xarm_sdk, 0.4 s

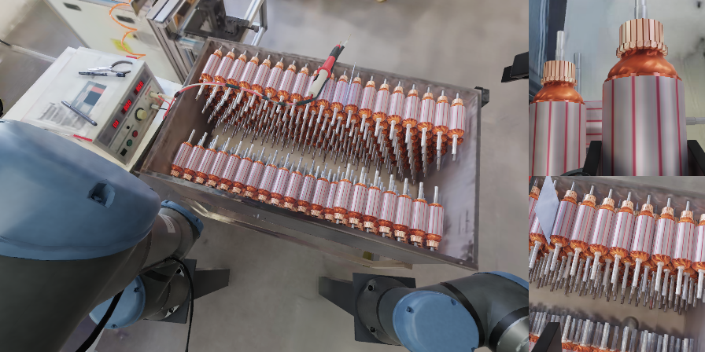R 373 -375 484, 51 -2 -86, -3 -100 1, 88. L 277 619 189, 11 41 -90, 97 -25 0, 48. Camera 82 -8 793, 34 7 -94, 8 -100 -4
right.set_servo_cartesian([372.8, -375.0, 483.8, 179.7, -30.6, -1.5])
right.set_gripper_position(850)
left.set_servo_cartesian([276.8, 618.8, 188.9, -179.9, -25.3, 75.3])
left.set_gripper_position(464)

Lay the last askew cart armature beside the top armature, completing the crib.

left.set_servo_cartesian([276.2, 620.5, 176.6, -179.6, -24.9, 75.2])
left.set_gripper_position(76)
